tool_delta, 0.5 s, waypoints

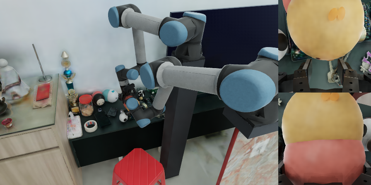R -78 943 1177, 23 96 -18, -83 9 -56, 85. L -25 960 1069, 7 79 61, 90 -31 30, 38. Camera 1212, 0 59 81, 100 0 0

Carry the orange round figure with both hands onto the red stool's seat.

R534530510500502500500 L485480475501502500499
